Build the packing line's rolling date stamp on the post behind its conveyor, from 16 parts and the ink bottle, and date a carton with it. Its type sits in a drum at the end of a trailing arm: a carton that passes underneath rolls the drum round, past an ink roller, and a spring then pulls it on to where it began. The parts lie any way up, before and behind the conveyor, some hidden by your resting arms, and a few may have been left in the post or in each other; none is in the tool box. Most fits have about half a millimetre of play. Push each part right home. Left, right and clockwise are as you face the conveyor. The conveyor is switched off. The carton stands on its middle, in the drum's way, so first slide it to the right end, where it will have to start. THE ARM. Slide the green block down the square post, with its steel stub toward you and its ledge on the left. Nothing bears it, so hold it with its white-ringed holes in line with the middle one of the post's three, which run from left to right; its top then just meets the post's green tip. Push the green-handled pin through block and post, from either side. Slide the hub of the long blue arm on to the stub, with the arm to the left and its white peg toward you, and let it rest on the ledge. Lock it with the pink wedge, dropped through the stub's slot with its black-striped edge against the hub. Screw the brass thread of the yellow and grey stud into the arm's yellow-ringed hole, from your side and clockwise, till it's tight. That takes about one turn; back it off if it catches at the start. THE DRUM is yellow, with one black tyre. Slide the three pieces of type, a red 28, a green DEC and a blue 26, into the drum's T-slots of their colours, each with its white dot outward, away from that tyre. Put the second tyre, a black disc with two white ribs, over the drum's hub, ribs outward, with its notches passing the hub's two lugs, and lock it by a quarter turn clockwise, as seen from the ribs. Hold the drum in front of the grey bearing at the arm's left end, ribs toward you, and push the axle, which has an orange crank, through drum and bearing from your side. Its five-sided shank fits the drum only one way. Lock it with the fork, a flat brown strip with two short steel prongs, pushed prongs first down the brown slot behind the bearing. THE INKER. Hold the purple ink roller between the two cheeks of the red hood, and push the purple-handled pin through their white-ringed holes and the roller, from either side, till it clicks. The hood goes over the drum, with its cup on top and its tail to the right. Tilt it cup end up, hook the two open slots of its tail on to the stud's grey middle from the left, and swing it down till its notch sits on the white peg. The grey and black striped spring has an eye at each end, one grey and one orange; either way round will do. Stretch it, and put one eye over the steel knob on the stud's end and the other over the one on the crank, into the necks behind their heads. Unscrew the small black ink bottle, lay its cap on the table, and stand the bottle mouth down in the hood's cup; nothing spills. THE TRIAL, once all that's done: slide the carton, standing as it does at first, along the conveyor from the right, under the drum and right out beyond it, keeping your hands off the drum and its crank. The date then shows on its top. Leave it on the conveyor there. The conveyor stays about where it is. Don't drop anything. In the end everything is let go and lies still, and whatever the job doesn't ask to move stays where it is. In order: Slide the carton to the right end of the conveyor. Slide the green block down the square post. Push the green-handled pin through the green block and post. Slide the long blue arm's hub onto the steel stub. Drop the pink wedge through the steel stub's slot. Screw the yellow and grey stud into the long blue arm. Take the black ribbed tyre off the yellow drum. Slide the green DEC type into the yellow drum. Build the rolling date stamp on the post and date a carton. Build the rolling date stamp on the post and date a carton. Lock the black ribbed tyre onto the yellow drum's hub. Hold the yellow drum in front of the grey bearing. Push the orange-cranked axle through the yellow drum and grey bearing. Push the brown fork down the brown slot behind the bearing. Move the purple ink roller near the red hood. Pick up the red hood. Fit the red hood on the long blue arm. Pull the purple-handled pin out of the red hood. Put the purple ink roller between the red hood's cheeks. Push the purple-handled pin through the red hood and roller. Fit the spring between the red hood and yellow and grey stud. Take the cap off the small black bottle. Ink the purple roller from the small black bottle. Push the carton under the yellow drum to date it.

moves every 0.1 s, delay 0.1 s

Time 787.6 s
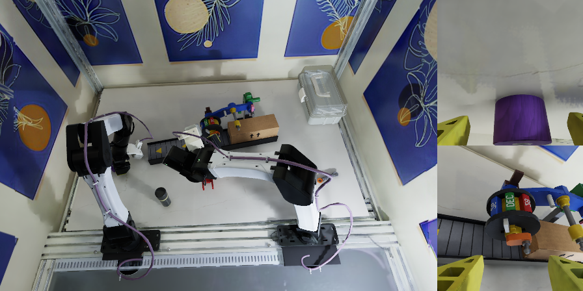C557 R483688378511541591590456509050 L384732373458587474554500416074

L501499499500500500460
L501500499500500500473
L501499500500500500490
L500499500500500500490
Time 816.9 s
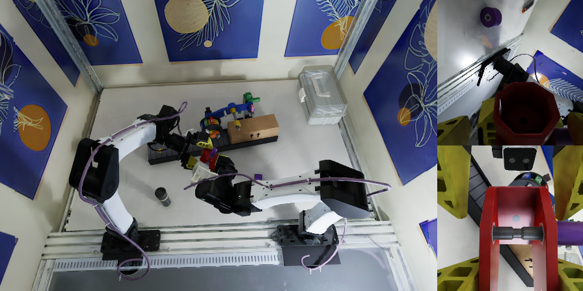C557 R492692358482534592542418539040 L485692361589536473544420541074

L500497502504498500500
L499497502504498500500
L499497502504498501500
L499496501503498501500
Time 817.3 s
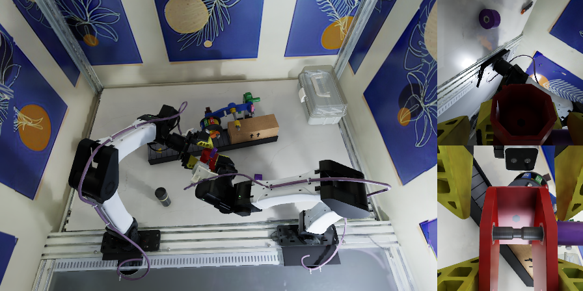C557 R492692358482535592542418539040 L486692361590536474544420541074

L499497501
hold
hold
L500502500
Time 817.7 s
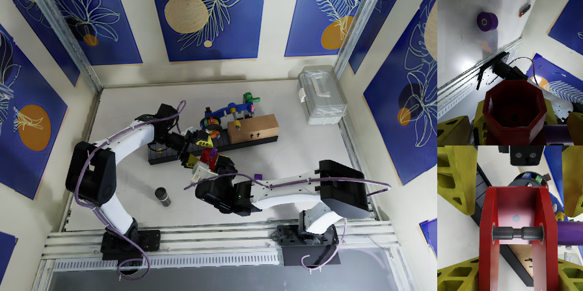C557 R492692358482535592542418539040 L485690361590537476544419539074

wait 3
L500502500
L501502500
L501502500
hold
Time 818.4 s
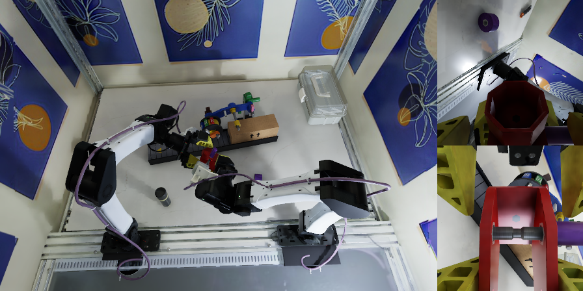C557 R492693358482535592542418539040 L485691361590537476544419539074

hold
hold
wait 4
L500501500499500499460
L500501500499500499460
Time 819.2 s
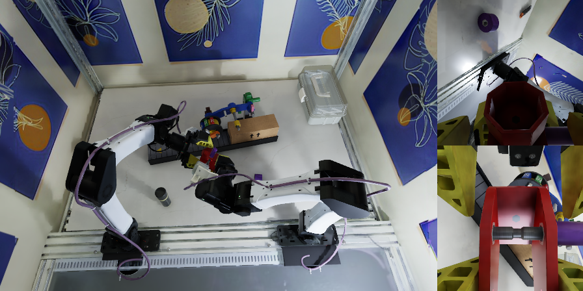C557 R492693358482535592542418539040 L486691362590537476544419539065

L500501500499500499473
L500500500499500499489
L500500500499500499489
L500500500499500499489
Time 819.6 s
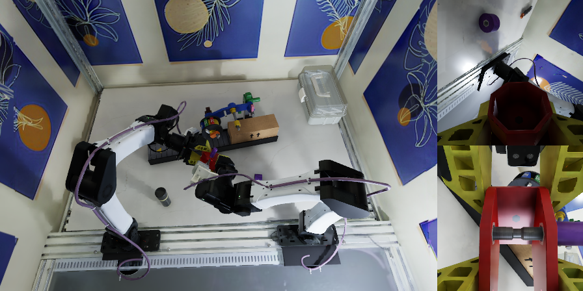C557 R493693358482534592543418539040 L486691361590537477544419539040

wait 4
R499500500500500500516 L494495507504494497490
R499499500500500500516 L489489514509487495490
R501495490500500500512 L485483518514482493490
R504491481 L483471526521479492490
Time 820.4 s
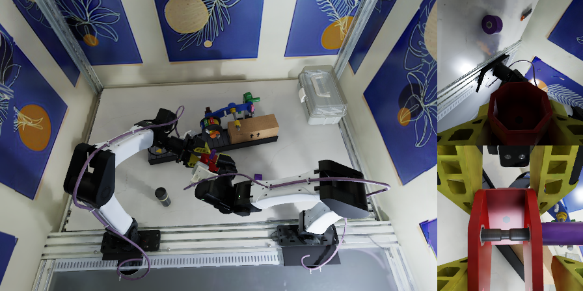C557 R492693357481535592542419540055 L484694361591535481540419543040

R508488475 L484468533524477493490
R513486475501502500500 L486468537525476494490
R517485476 L485467539525475493490
R518483476 L483463541526474492490
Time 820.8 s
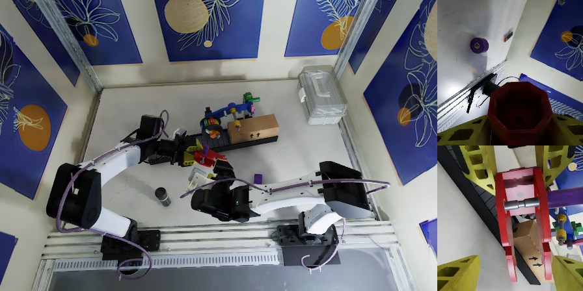C557 R490691350478536591542419542055 L479690365595531503528412538040

R517476490499501502500 L482460537526474491490
R516471502498500504500 L481457535526473491490
R515468510496498505485 L480454535527473490490
R509469512494495505485 L478452535528472490490
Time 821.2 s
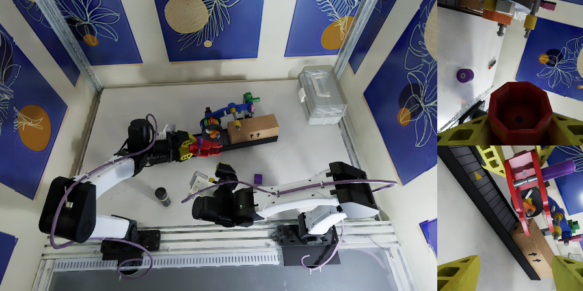C557 R492684345476537589544422545052 L474687371593523527515406529040

R503469515490491506491 L478451535528472490490
R498469517488487507500 L477450533528471490490
R494467518486484510500 L481453527524477492490
R491465516486481512500 L485457521520483493490
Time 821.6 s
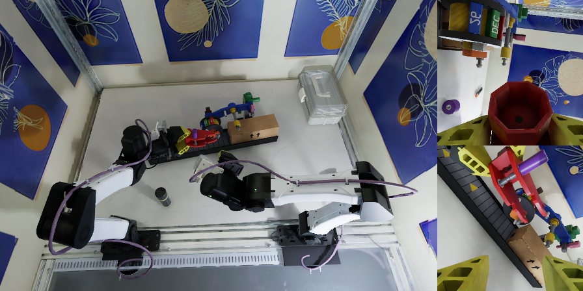C557 R493675351468543584549431554041 L470683377587513547505402517040

R488466513487478513500 L489462515517487495490
R486467511488476514500 L491467512514490496490
R485469509489475515500 L491471510512491497490
R483468507489475517500 L491472509512492497490
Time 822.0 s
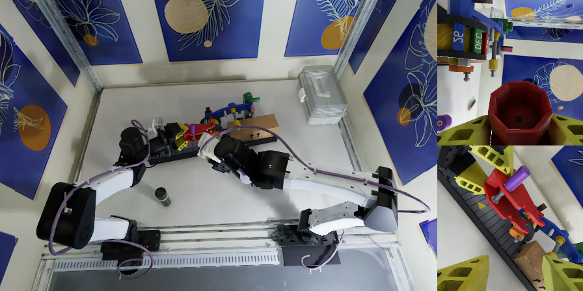C557 R492666359452550572549446569041 L469679380584507553502401511040

R483468505489474518500 L493475507511493498490
R482468504490474519500 L495481506508494498490
R482472504490474519500 L496489505504496499490
R481476504490474518500 L498496503
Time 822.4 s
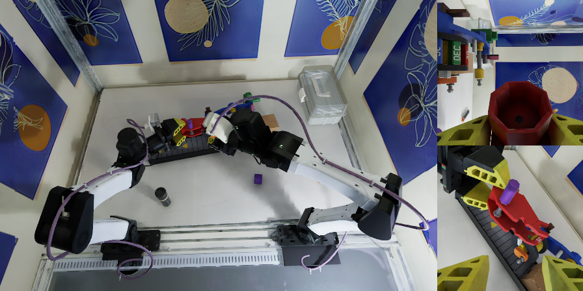C557 R490658366434549557544463582041 L467673381581501558500400502040

R481480505490473519500
R483480506490473519500
R484483506491474520500
R485484504492475519500
